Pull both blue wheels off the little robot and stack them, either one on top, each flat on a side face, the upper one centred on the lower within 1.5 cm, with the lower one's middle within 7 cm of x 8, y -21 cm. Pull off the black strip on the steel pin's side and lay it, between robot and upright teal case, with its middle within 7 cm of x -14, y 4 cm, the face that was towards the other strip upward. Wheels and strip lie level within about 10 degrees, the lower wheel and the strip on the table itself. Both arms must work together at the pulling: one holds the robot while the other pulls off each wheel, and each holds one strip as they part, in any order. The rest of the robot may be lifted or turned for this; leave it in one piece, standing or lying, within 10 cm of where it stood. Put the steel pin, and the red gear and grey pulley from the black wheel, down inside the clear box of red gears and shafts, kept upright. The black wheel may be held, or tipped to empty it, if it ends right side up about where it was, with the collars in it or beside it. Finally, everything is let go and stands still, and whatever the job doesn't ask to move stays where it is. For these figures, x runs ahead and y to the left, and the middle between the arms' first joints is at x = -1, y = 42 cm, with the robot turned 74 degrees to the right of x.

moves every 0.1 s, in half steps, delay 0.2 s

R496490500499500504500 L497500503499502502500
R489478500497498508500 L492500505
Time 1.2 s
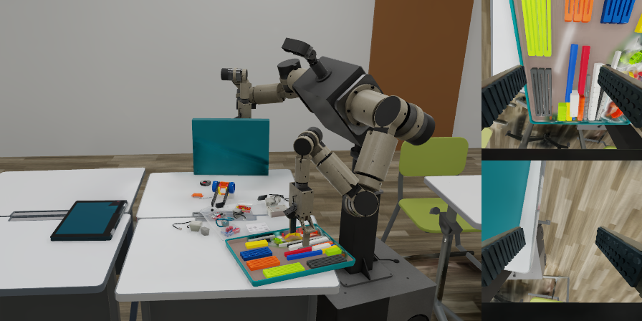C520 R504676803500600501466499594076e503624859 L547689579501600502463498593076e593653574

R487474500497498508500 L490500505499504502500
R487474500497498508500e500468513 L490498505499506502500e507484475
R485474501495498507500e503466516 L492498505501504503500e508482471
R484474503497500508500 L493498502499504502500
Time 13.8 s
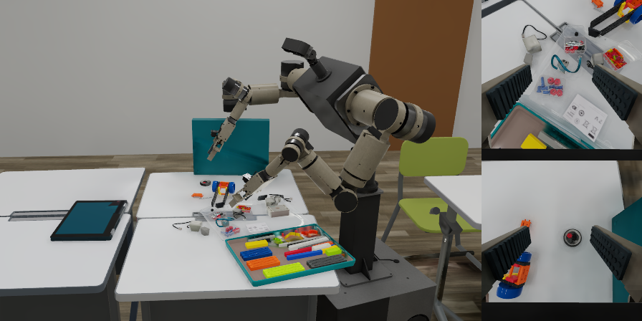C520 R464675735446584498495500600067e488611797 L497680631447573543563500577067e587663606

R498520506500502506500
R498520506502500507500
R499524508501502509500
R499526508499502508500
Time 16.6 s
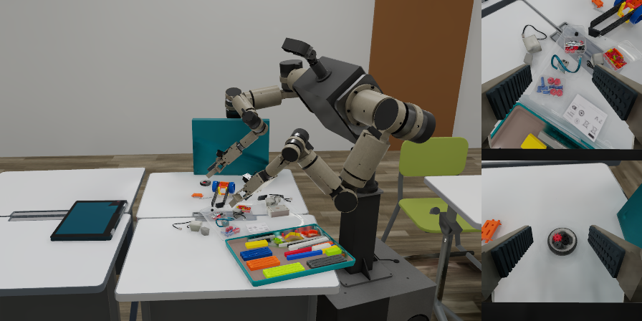C520 R462697741425566500500499600063e491619790 L497680631447573543563500577067e587663606

R497504501
R499504502501502503500
R499504502
R500504500
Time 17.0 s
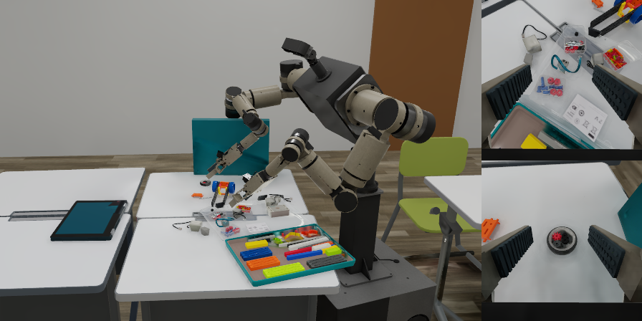C520 R462698742424565501500499600063e491618789 L497680631447573543563500577067e587663606

R500504500499500502500
hold
Re500490494
Re500488496
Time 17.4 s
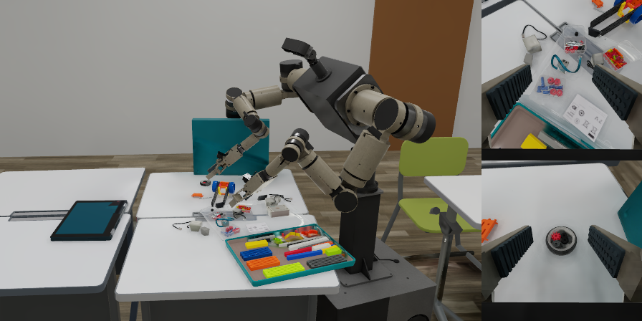C520 R462698742423564501501499600063e492619788 L497680631447573543563500577067e587663606

hold
hold
hold
hold
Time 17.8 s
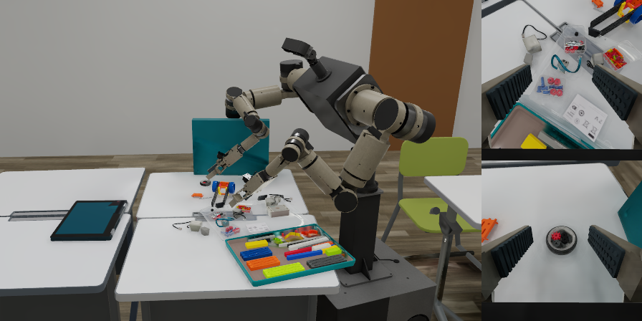C520 R462698742423564501501499600063e492618787 L497680631447573543563500577067e587663606

hold
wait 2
R493510502
R487520501
R487524501
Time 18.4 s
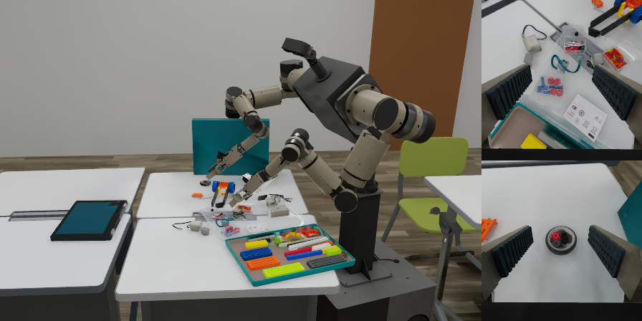C520 R461699742423564501501499600063e492618787 L497680631447573543563500577067e587663606

R489518500
R491514501
R491516501e501492492
R496512500e502490490
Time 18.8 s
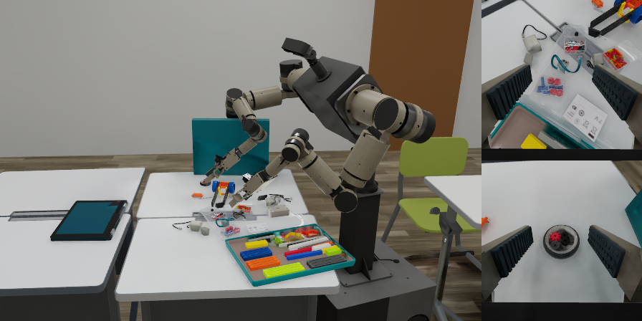C520 R459703742423564501501500600063e492620788 L497680631447573543563500577067e587663606

R496506500
R497508501
R497508501
R498504499500500500479
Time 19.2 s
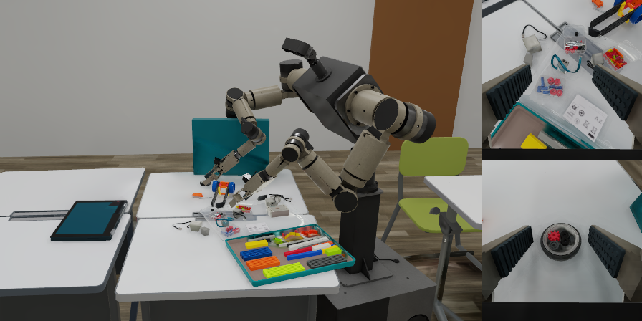C520 R458705742423564501501499600063e492619786 L497680631447573543563500577067e587663606

R500502500500500500479e500492494
R500500500500500500485
R500498500500500500492
R500500500500500500492
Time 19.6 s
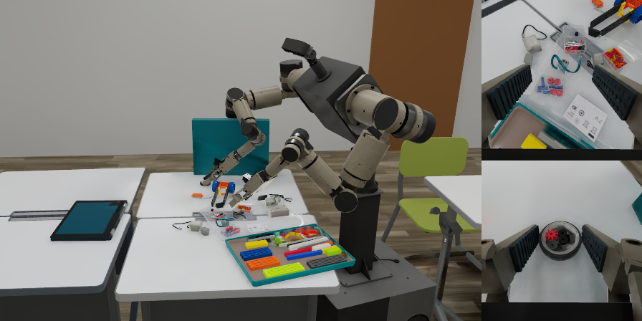C520 R458706742423564501501499600049e492619786 L497680631447573543563500577067e587663606

R500500500500500500493
R491482490500492496490
R482464479501486492490
R482472480501490492490
R486488486500492494490
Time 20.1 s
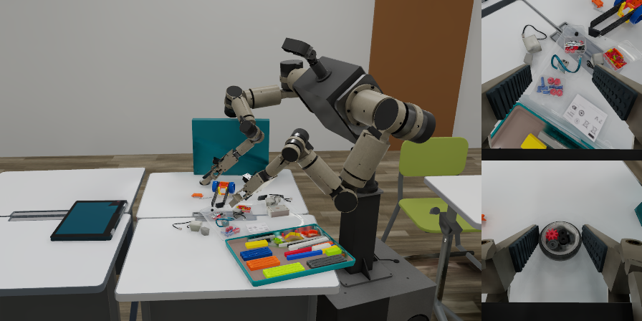C520 R457704740425566498496499600049e491617787 L497680631447573543563500577067e587663606

R491492490501492496490
R492494493501494498490
R492494493499496497490
R493494491500496496490
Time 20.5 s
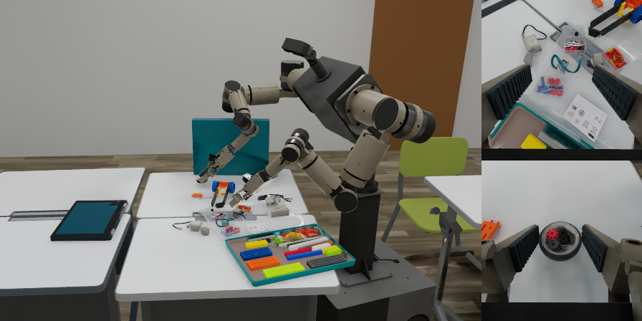C520 R454701737428569493490499599049e489612791 L497680631447573543563500577067e587663606

R494496493
R495496496501496498490
R496496494
R496496494501498498490
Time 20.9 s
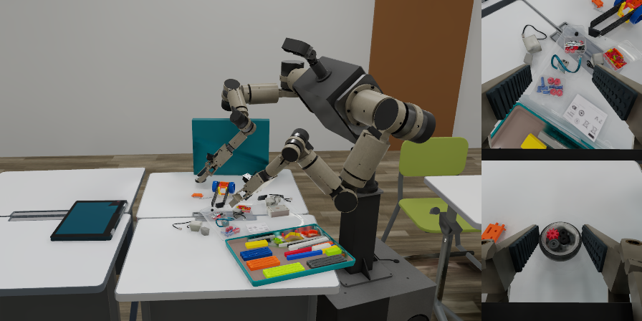C520 R453700736430571491487499599049e488610792 L497680631447573543563500577067e587663606

R496498494501496498490
R495498496
R497498497501498498490
R497498497
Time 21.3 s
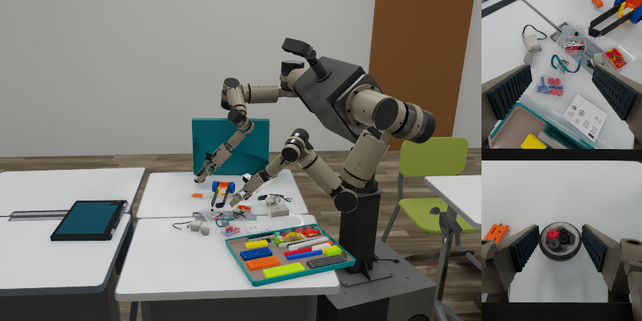C520 R452699735431572490484499599049e488609793 L497680631447573543563500577067e587663606

R497496497499498497490
R497498497
R497498497500498500490
R499498497
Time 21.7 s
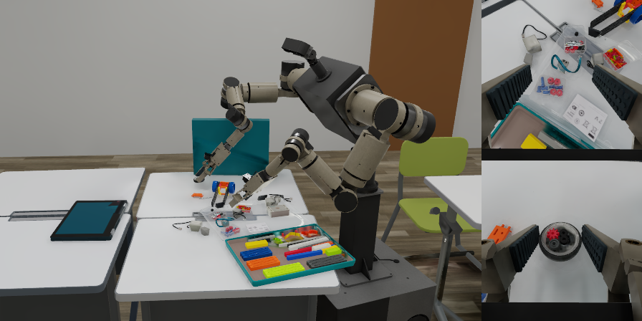C520 R451699734432573489483500599049e488608794 L497680631447573543563500577067e587663606

R497498497501498498490
R497498497
R497496497501498498490
R497498497
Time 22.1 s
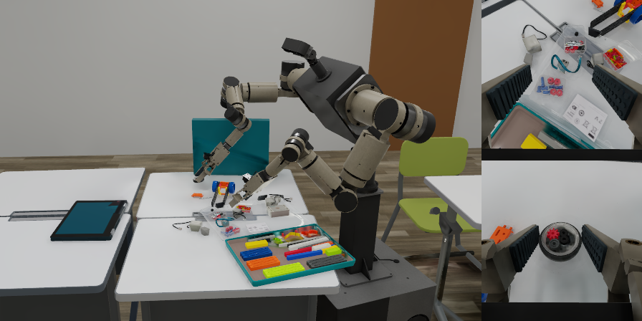C520 R451699733433573488482499598049e488608794 L497680631447573543563500577067e587663606

R497498497500498500490
hold
hold
hold
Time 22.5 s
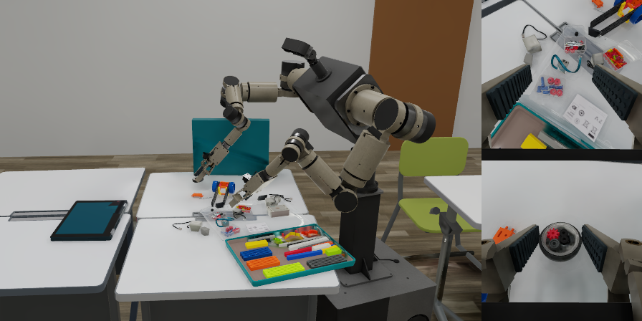C520 R450698732434574487480499598049e487606795 L497680631447573543563500577067e587663606

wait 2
R500500500530466505490
R500500500558432511490
R497496501564426513490
R497498501565428515490
R497498501565426515490
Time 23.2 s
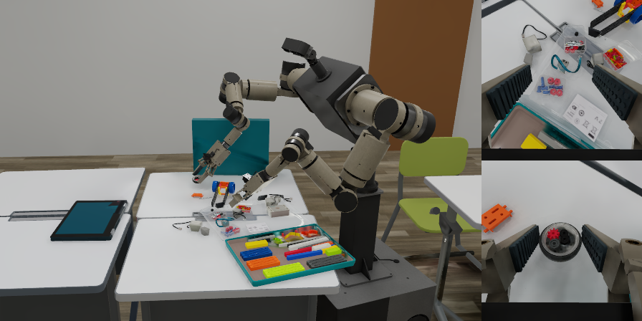C520 R450698732435575486450471581049e488602792 L497680631447573543563500577067e587663606

R497498501565426513490e510470478
R497498501565426513490e511474476
R500500500564428513490
R498498499565428515490
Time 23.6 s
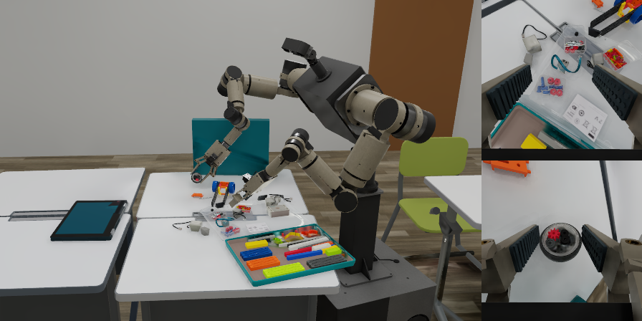C520 R450698733435575486424437517049e490594786 L497680631447573543563500577067e587663606

R498498499565426515490
R497498501565426513490
R499498502565426513490
R497498501565426515490e518482475
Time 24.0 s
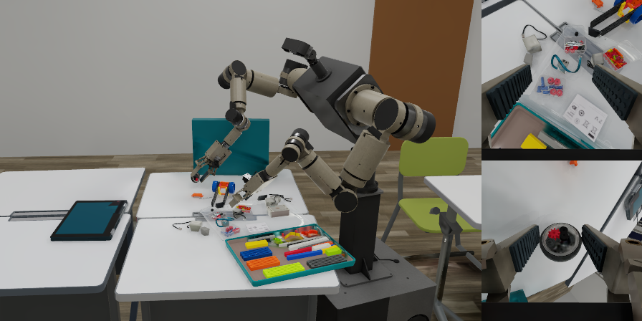C520 R450698732435575486443440444049e494587779 L497680631447573543563500577067e587663606

R497498501565426515490e520484475
R500500500564428513490
R498498499565426513490
R497510501535460515490
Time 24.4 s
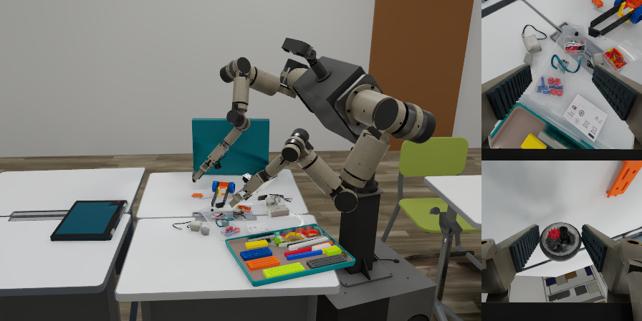C520 R450698732435575486496478402049e499583772 L497680631447573543563500577067e587663606

R497520501503494514490
R503526499498500510490e494546493
R502524501498500510490e490544498
R504520501497500508490
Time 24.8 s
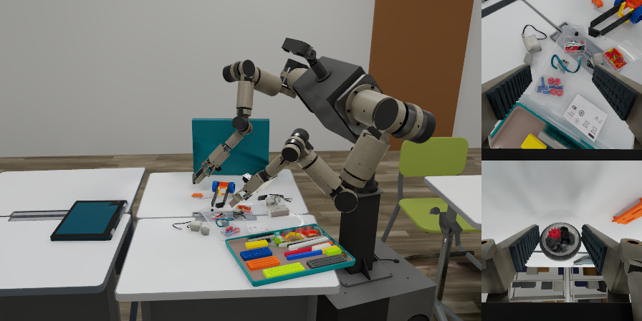C520 R449701732430570486521501402049e503585765 L497680631447573543563500577067e587663606

R503510499498500512490
R500504500495500519490
R503504499494500521490e503554491
R503504499497500520490e501558496
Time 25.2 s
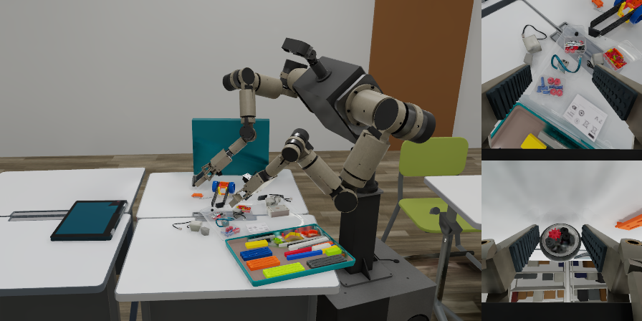C520 R449703733424563484520500402049e503594764 L497680631447573543563500577067e587663606

R502506501496500518490
R502504501496500518490
R502504501496500516490
R503504499496500516490e505552504
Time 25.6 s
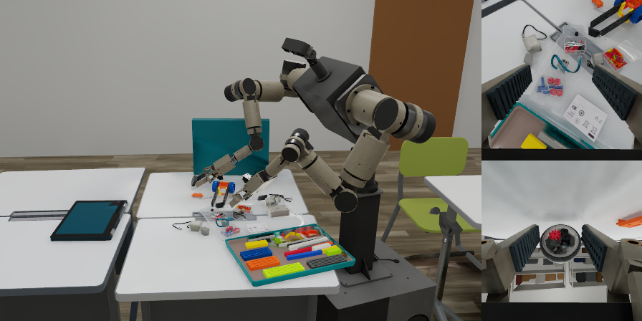C520 R449704732415549482520500402049e505604762 L497680631447573543563500577067e587663606

R503502499498500510490e497534509
R503506503
R500492500503500486490
R500480500507500470490
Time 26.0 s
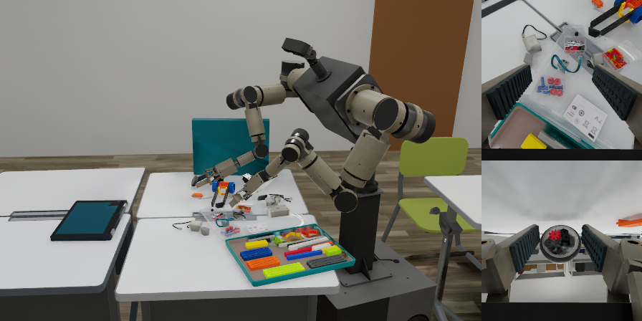C520 R449704732411541482520501402049e505610762 L497680631447573543563500577067e587663606

R498470499505500470490
R498470499505502470490
R498472499505502468490e472424554
R496472499505500470490e475432557
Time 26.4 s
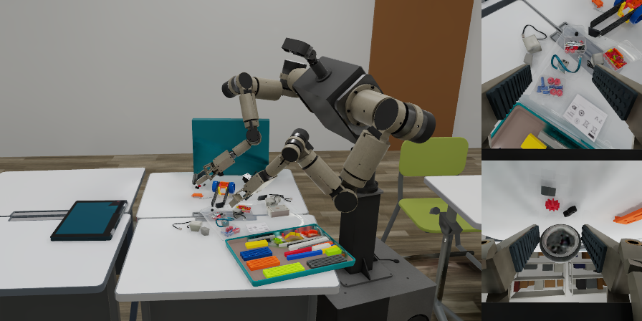C520 R450701733421559484521501402049e500597767 L497680631447573543563500577067e587663606

R496482499504500484490
R496492499
hold
hold
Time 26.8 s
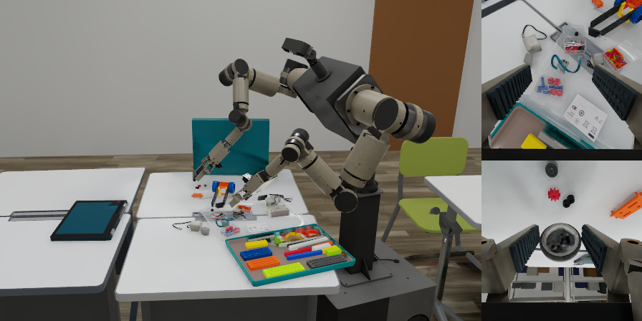C520 R450697733432572487520501402049e496585776 L497680631447573543563500577067e587663606

hold
R500500500468532495490
R500500500438564488490
R502502501433572486490
R502502501431572485490
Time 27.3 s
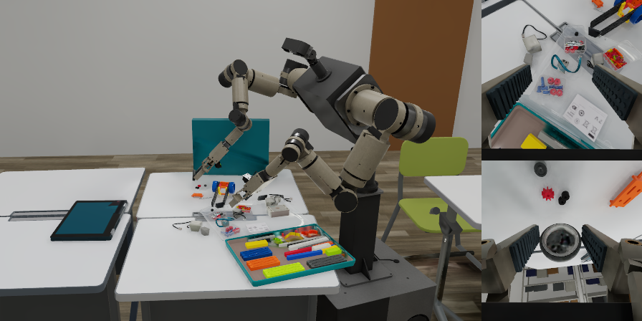C520 R450696733432572486502483401049e495587778 L497680631447573543563500577067e587663606

R502502501431572485490
R502502501433572484490
R503502499433570484490e484552543
R500502500433570486490e487556542
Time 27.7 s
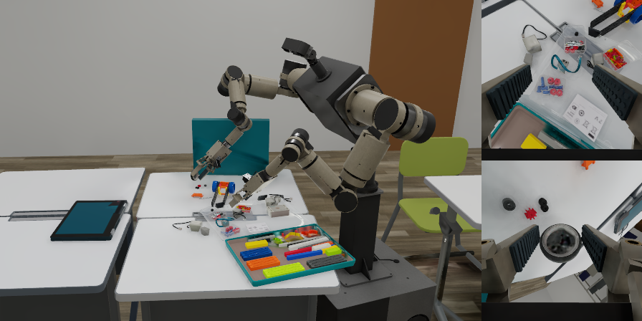C520 R450696733432572486450440437049e490596787 L497680631447573543563500577067e587663606

R502504501431572485490
R503502499431572485490
R502502501433572486490
R502502501433572486490
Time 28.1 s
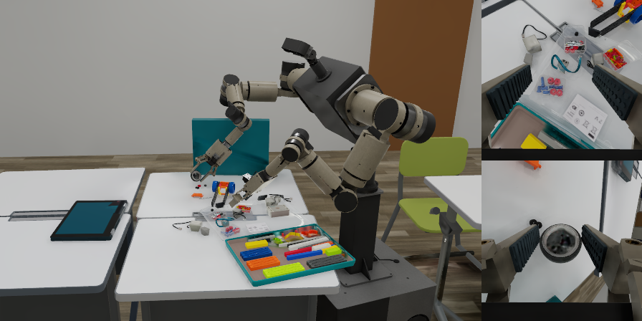C520 R450696732432572486427433510049e487606795 L497680631447573543563500577067e587663606

R502502501433570484490
R502502501433570484490
R502502501431572485490
R503504499433572486490
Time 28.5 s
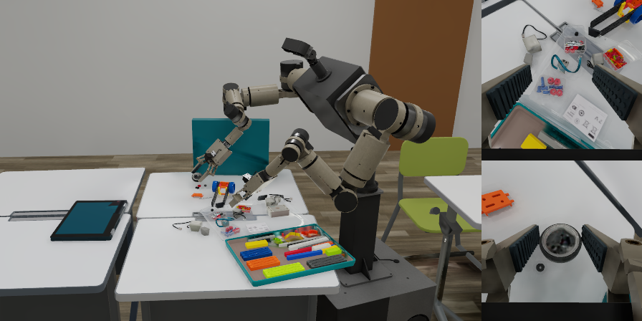C520 R450696732432572486447464577049e488617800 L497680631447573543563500577067e587663606

R507506511463546495490
R511508523492522504490e501490481
R511508523500516504490e497478473
R506502519500512504490
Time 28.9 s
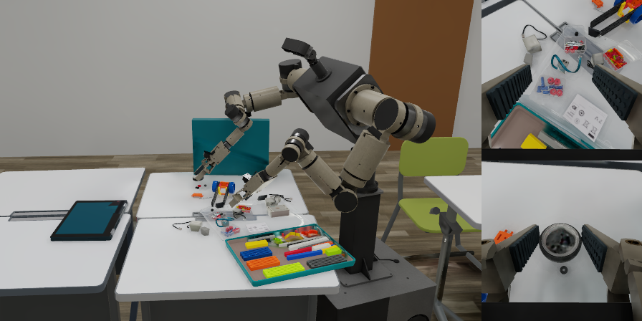C520 R451697734430571489484500599049e490625802 L497680631447573543563500577067e587663606

R508504518499512504490
R511506523500514506490
R512508526500516506490e502486471
R510506519499512504490e500476470
